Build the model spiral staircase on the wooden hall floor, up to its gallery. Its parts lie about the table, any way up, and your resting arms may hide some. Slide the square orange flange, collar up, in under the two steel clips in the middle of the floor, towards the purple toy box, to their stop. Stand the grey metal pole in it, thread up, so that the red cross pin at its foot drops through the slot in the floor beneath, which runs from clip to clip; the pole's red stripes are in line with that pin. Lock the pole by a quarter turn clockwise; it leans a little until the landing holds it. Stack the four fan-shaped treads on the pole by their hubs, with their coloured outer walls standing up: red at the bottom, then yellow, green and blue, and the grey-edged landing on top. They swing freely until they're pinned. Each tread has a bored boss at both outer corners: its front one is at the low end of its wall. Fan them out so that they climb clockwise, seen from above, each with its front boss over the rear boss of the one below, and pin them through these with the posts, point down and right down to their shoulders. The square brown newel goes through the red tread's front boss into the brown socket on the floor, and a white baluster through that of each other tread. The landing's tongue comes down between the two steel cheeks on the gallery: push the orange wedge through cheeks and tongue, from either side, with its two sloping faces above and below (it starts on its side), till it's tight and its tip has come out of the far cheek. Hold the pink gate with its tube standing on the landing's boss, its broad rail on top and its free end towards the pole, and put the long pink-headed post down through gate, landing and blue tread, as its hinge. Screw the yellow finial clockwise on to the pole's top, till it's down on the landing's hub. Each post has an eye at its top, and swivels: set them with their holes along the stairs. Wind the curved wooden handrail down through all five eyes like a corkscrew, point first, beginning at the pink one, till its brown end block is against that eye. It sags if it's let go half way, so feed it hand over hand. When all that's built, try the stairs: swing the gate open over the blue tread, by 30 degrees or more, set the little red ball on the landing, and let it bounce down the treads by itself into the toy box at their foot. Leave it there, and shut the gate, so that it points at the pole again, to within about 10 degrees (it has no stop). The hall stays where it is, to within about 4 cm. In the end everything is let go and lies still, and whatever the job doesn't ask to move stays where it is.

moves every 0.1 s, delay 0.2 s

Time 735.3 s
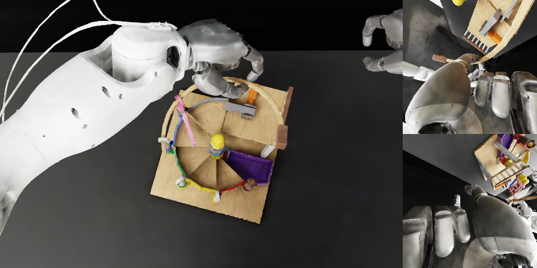C578 R571694331474597502491500400023e610629232 L514687313553580471549500587006e419635254

L497501501499497500498
L498501501499497500498
L498501501500496500498
L497500501500496500498
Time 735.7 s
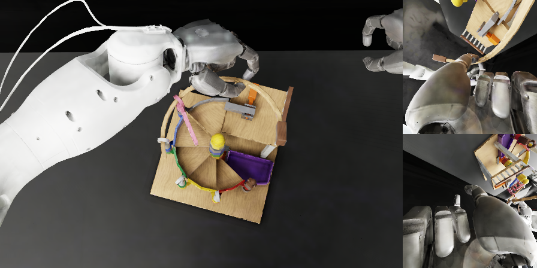C578 R571694331474597502491500400023e610629232 L513688314554580473544500590006e417635253

L497501501500496500498
L497501501500496500498
L497501501500496500498
L497501502500496500498
